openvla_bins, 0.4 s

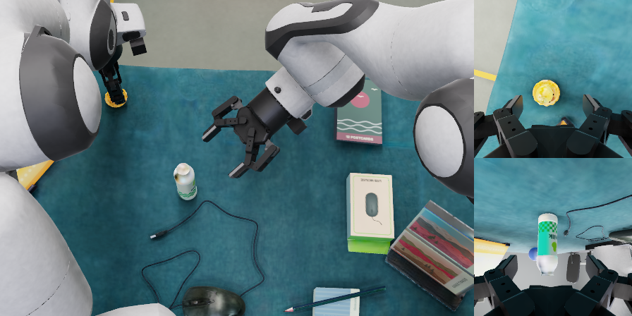R -33 -3 1018, -73 65 22, 56 75 -35, 85. L -250 -153 1104, 1 43 90, 30 86 -41, 76. Camera 1017, 0 -42 -91

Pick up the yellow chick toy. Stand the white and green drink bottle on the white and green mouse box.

123 128 129 126 128 132 255 124 127 130 128 128 128 229
